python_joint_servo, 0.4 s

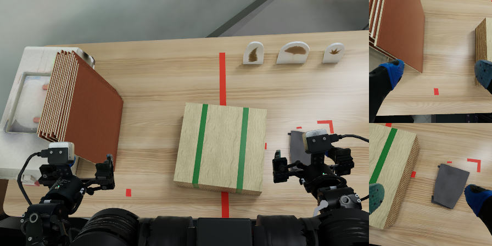R joints -39 34 0 126 28 -10 -33, 231 -186 174, 73 11 -67, 14 -99 0, 94. L joints 55 -30 -46 124 -58 -15 39, 202 300 229, 77 -7 -64, -1 -100 9, 88. Camera 1 5 928, 37 10 -92, 2 -99 -11
right.servo_j([-0.684, 0.598, 0.008, 2.201, 0.485, -0.172, -0.584])
right.gripper.move(0.094)
left.servo_j([0.968, -0.517, -0.807, 2.163, -1.004, -0.257, 0.682])
left.gripper.move(0.088)

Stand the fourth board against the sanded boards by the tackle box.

left.servo_j([0.979, -0.489, -0.774, 2.237, -0.965, -0.214, 0.688])
left.gripper.move(0.095)
